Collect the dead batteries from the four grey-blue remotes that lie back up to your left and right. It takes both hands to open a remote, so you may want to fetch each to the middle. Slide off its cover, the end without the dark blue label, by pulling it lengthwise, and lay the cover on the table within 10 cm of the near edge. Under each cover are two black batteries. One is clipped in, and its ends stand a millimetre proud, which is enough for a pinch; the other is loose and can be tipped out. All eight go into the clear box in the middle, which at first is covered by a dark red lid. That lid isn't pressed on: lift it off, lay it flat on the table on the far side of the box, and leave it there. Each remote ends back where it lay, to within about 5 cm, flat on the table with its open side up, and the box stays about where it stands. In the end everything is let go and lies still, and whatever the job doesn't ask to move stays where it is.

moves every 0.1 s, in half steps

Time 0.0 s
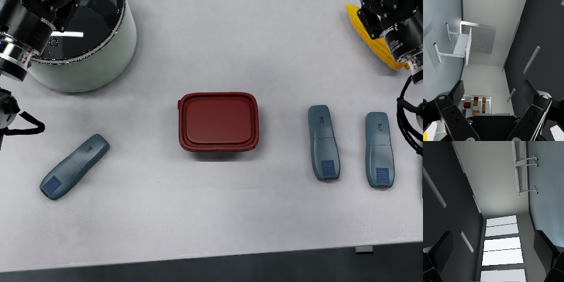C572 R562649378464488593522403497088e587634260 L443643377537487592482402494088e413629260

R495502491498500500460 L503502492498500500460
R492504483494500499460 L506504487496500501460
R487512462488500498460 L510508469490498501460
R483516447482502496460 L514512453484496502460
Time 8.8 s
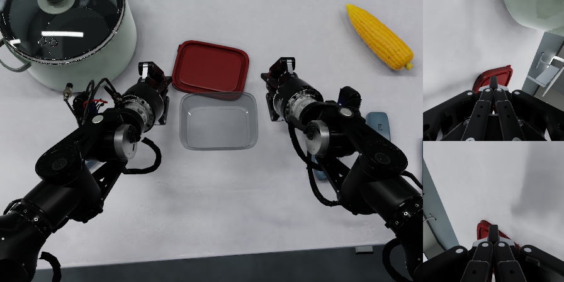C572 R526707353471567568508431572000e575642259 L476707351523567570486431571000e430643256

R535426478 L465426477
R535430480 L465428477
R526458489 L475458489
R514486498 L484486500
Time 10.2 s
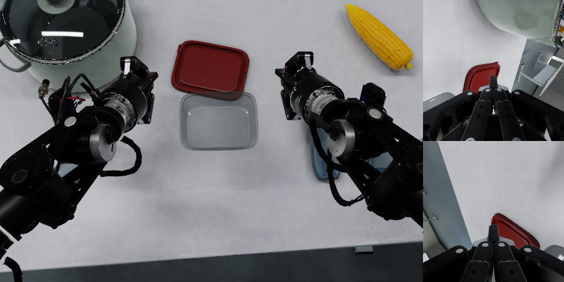C572 R531696350472567569508430571005e586640256 L471696348523567571486430570005e419641254

R503498494503498494540 L499498494501506504540
R506498487507494489540 L494498485506514513540
R506496483512492483540 L492496481510522517533
R515498476515490478534 L491498475510526519520
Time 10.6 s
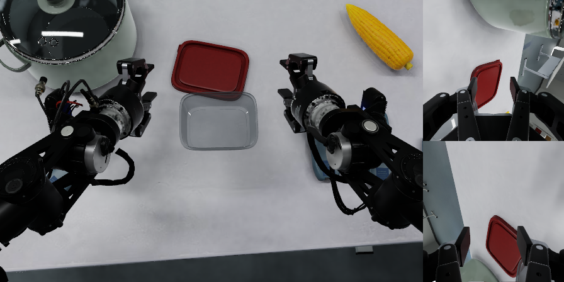C572 R532696347475565572498426567062e588640255 L470695345525565571500426567057e415639252

R514496472517488476520 L487496474511528522509
R516496470519488474506 L487496472511528524500
R516496470519486474500 L487496472511526524500
R516496468517486474500 L489496472511528522500
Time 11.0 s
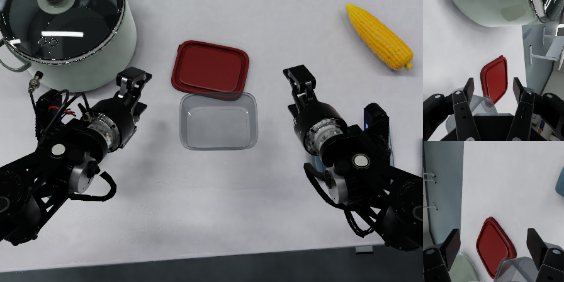C572 R535695341480559578477420555075e593639251 L468694339529564571525423558062e408635250

R518496468517488474500e519508474 L489496474511528522500
R514496470519488474500e516512470 L485498474511526524500
R514502466517488474500 L489496472511528522500
R514500466517486474500 L491492475511528522500
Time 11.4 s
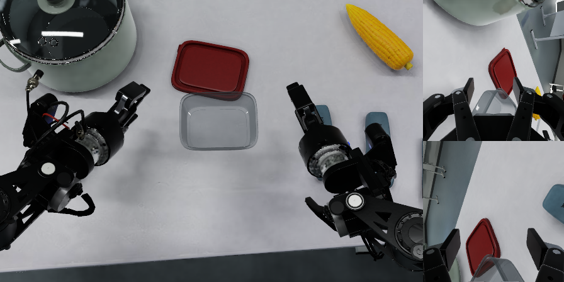C572 R538694335483551584457419540075e597640247 L465694333533563570548425545062e402631248

R516494470517486474500 L489492476511528522500
R516496468517488474500e514510468 L489492476511528522500
R514496470519488474500e511520459 L487494476511526522500
R515510462513488473500 L489494474511528522500
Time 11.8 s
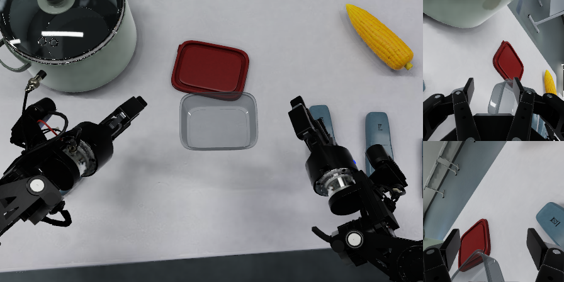C572 R541693329484542589438425524075e600641242 L463693328537563568567431528062e398625247

R517510462512488471500 L491494475511528524500
R517506464508486471500 L489494474511528524500
R517512460502486472500 L491494475511528522500
R521508462500486470500e520494472 L489494474511526522500
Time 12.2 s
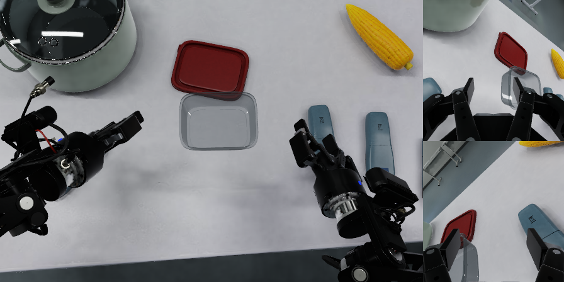C572 R544694321484541590422439513075e604639238 L461692323540564566581442507062e394620245

R521508464500486468500e518498468 L489494474511528522500
R522522456494488469500 L489494474511528522500
R519520458494488469500 L487494474511526522500
R516510466496488471500e513496477 L491494473511528522500
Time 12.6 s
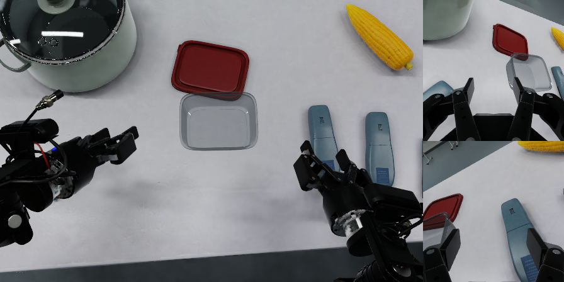C572 R548697314486547587409460507075e607638233 L459691317543565563588456486062e391615243

R514510468495488473500e509514449 L489494474511528522500
R517516462495490475500 L489494474511528522500
R515522458493492477500 L489496474511526522500
R513520463493494479500e489528426 L489496474509526521500
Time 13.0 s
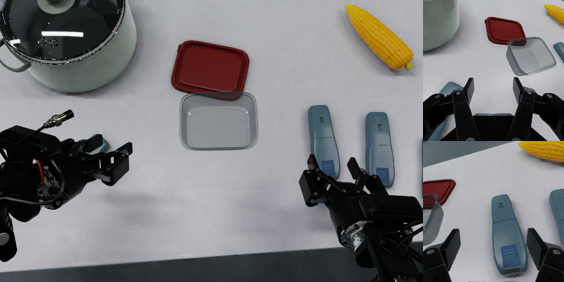C572 R552699308489551585402478500075e608641222 L457690312545566560589472465062e389610241

R507520463492494483500 L489494474509526521500
R504516466494492485500 L489494478510526519500
R505512474496494485500 L491496479510522517500
R506506487499496492500e488512466 L494498487507512511500
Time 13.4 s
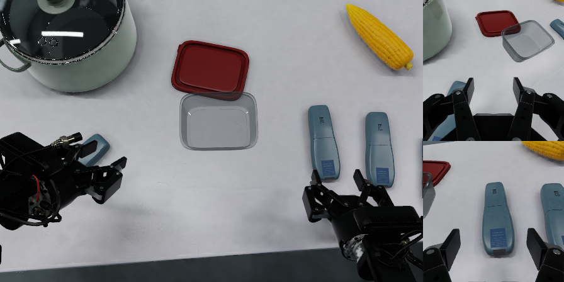C572 R554701303491555583401490496075e606644214 L456689307546568557585486449062e388606240

R500506486499498496500 L495498489503510510500
R502508484497496492500 L495496489504514513500
R500504488497496494500 L497496492505510509500
R503502490499496492500e486512470 L497498492503510506500
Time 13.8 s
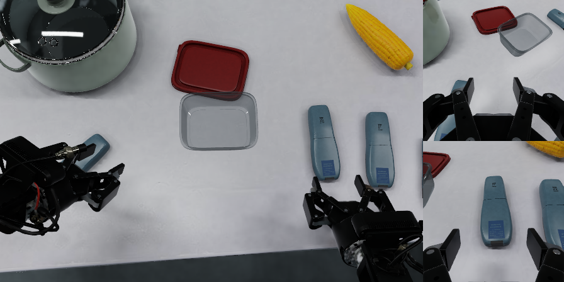C572 R555702301492556582400495494075e605644211 L455689305545570556581493442062e387604239

R503502490499496492500e481514461 L495498489505512509500
R496510483497498496500 L493498491505510509500
R497504490 L497500492503508506500
R499502494500498498500 L499500496501506504500
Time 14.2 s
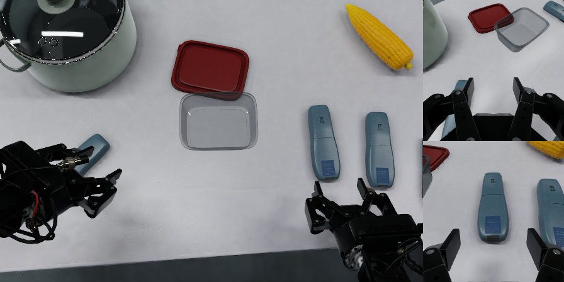C572 R555703299493557582400499492075e603646206 L454688303546570555578498437062e387603238

R499500496499498496500e487508478 L499500496501504504500
R500500498e486510480
R495502495
R496500498
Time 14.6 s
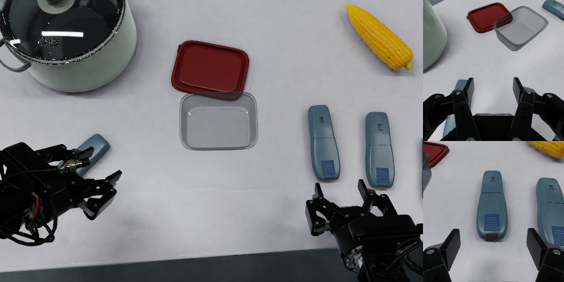C572 R555703299494558581400501492075e602647204 L454688303545571555577500436062e387603238

hold
hold
hold
hold
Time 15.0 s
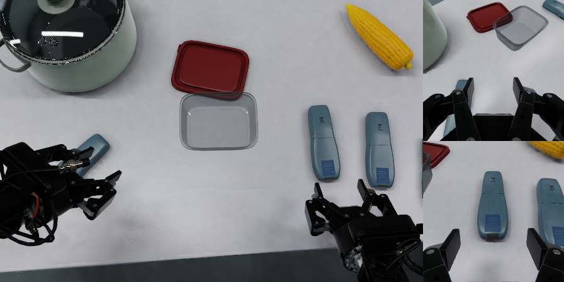C572 R555703299493558581400500492075e602647204 L454688303545571554577500436062e387603238

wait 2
R498510512
R497518522
R498524534
R495526540
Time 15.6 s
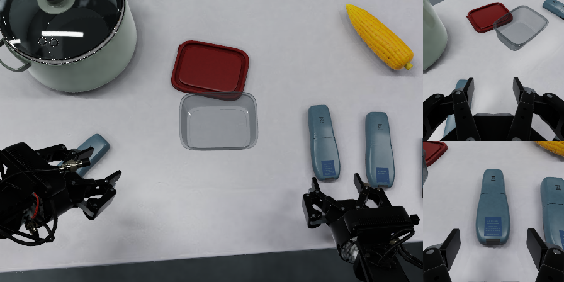C572 R555707303493558581400501491075e600649207 L454688303545571555577500436062e387603238

R495522538e475520519
R497514524e483514508
R498514516
R498514518
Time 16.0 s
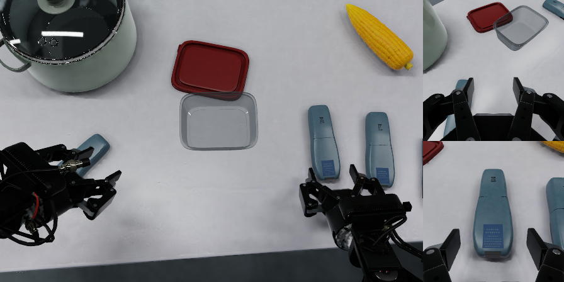C572 R554711308493558581400501492075e596652210 L454688303545571555577500436062e387603238

R498510518
R498508516
R498508514
R498508512
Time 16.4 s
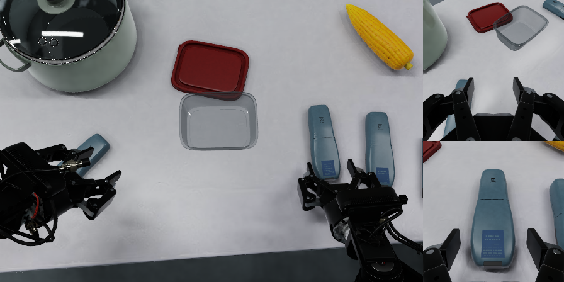C572 R554713311494558581400501492075e595653212 L454688303545571555577500436062e387603238

R498508512
R499508510
R499504506
hold
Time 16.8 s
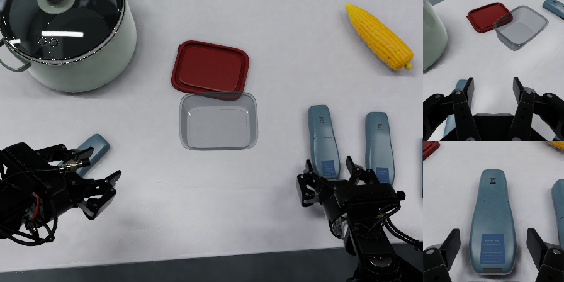C572 R554714312494558581400501492075e594654213 L454688303545571555577500436062e387603238

hold
hold
R498500500500500500460
R498500500500500500460
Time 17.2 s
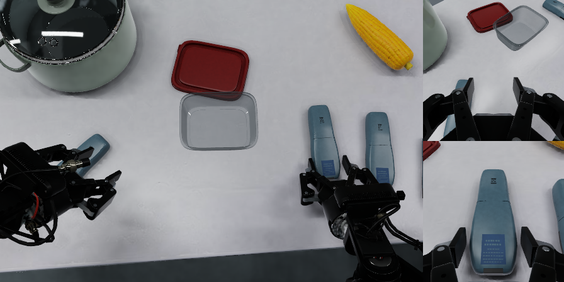C572 R554714312493558581400500492058e594654213 L454688303545571555577500436062e387603238

R500500500500500500460
R500500500502500500460
R500500500502500500460
R500500500500500500460
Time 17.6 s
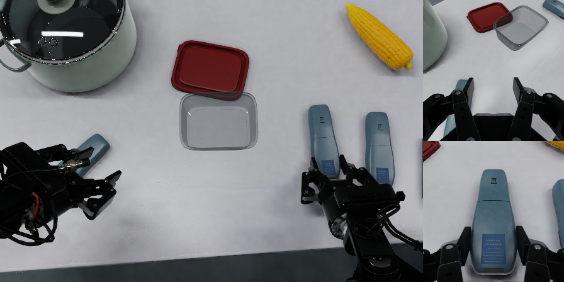C572 R554714312493557582400500492053e594654213 L454688303545571555577500436062e387603238

R500492498 L502500500500504502500
R501486494 L502502500498506502500
R503468490 L502502500498506502500
R504456484 L504504499499508504500
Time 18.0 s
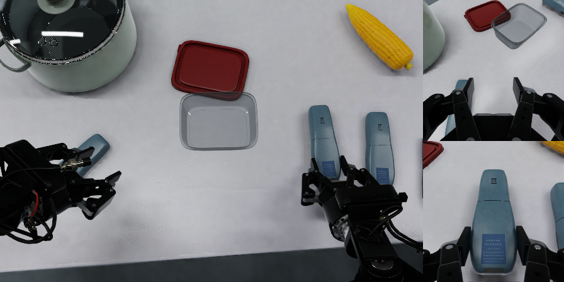C572 R553709311493558581400500492053e596652212 L454689303546572552575501433062e387602239

R500456482500494500490 L508504499499514506500
R499464478500486500490 L510506497497518508500
R497478477502476498490 L514506500497518508500
R495490475502468498490 L516506498499518508500
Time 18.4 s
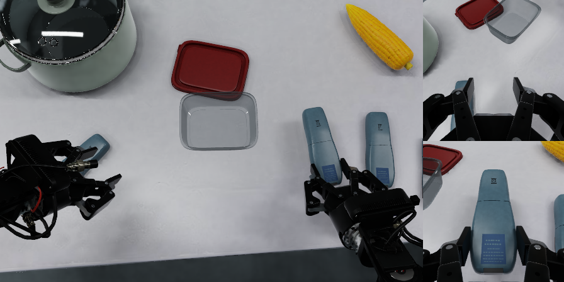C572 R551703306482557580402499478053e602647210 L455690302547575546567504426062e388602241

R497496473500464498490 L518506498499520508500
R497496473501464496490 L516508498497522508500
R497498473501464496490 L516506500497520508500
R495498475500462498490e541446527 L516506498497520510500
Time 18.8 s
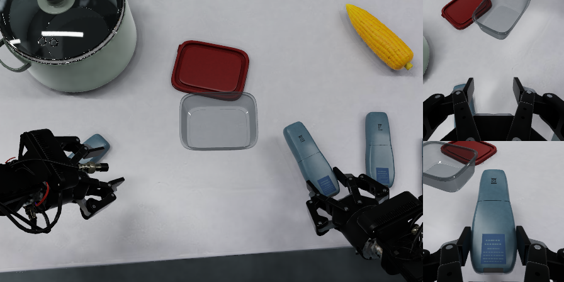C572 R547703300460557572412498453053e610638211 L456691302547579538555507417062e389602244

R497498477502462496490e536448533 L519508496497522510500
R502494482505464495490 L516508498497522508500
R499494480502464496490 L516506498497520508500
R495496477500464498490 L516506498499520508500
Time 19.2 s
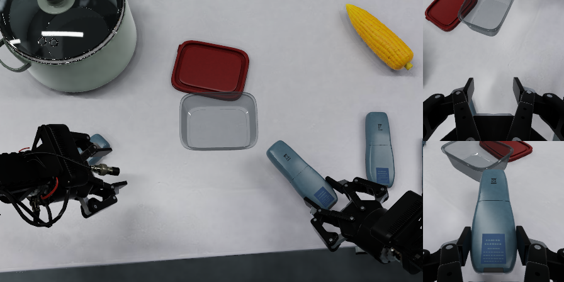C572 R545702294443557558428499430053e615631216 L458692301547583530543509410062e391601248

R488496480502466498490 L518506498499520508500
R480498481502466498490e507480537 L517508496497520510500
R461500487502474498490e499492542 L521508497497522510500
R451498502504482499490 L525506497497522508500
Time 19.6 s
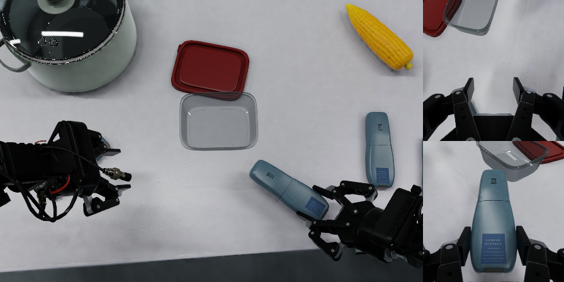C572 R539703290432558545444500417053e616629222 L461694301545587522529510405062e395601253

R436498500504486501490 L525506495497520508500
R434500496502488502490 L525508495497520510500
R434500496502490502490e483514538 L527508493497522510500
R438500496502490502490e482510544 L527506493497522510500
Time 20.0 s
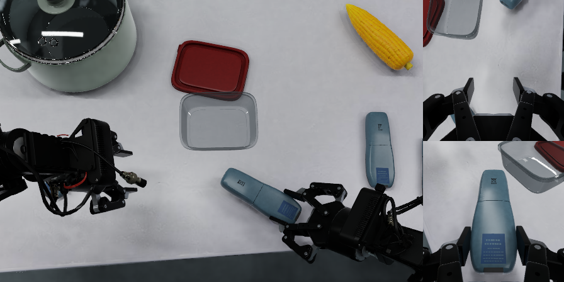C572 R527705288429558540451500413053e612633228 L464695300541590514515509402062e399601258

R441496503502490502490 L527506493497520510500
R443498503502492502490 L527506495497520508500
R446500499502492502490 L527506493497522508500e542482538
R450500498502494500490e481506538 L527506493499522510500e546478538
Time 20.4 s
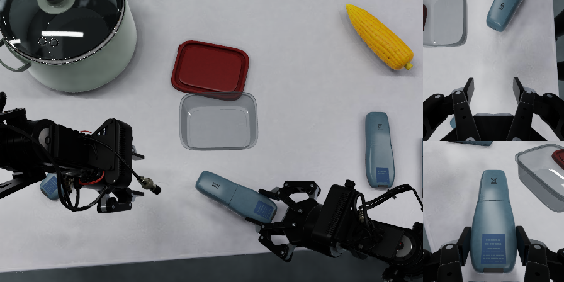C572 R516705287427558536456499410053e608636234 L468697299537593507501507400062e405599264

R454502498502494500490e481500542 L529506496499522510500
R455496502504492502490 L527506493497522510500
R459502505502494502490 L529508494496524512500
R464508499 L533510492496528512500e570476539
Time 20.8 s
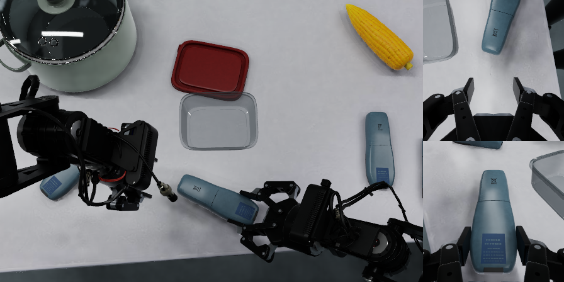C572 R508706287425558533459500409053e604637240 L473698297531595500485505401062e414598270

R466510498502496500490e480502532 L536518490496526512500e576478538
R468510498502494500490e479498536 L531524494500524512500
R475506507 L532528488499520508500
R481508504 L530528488497518508500
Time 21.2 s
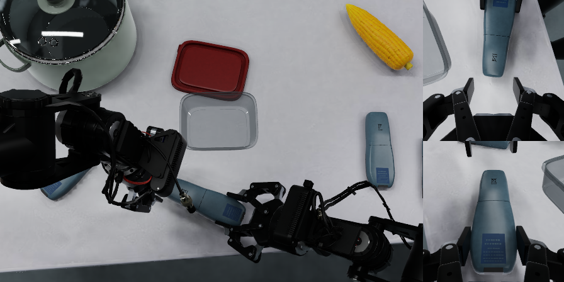C572 R503709286425558532462501408053e601638245 L478702297523597496471503404062e425596276

R488514498 L522530487497512506500e558502518
R492518499e488498519 L520530488498508502500e553500513
R494516499e489494523 L513526496499508504500
R495508507 L513524496500506502500
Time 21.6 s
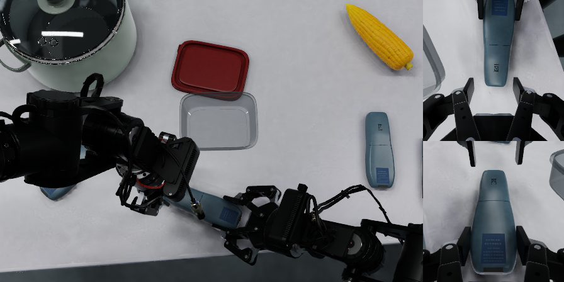C572 R502712286425558531462500408053e598638247 L481708296521598494466501406062e433597278

R497502506 L509516491
R498504500 L507514491498504502500
L509516493
R498502500e494492513 L509514491
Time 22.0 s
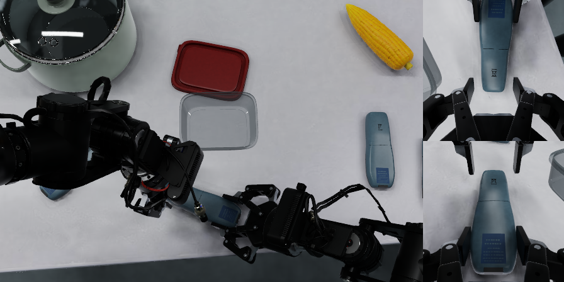C572 R501713286425558531462500408053e598639248 L482710295520598493465501406062e435599278

R498504500500498502490e494490517 L507512493e522500503
R497504506 L507510495500504500500e522498503
R499502504 L508508497
L508508497
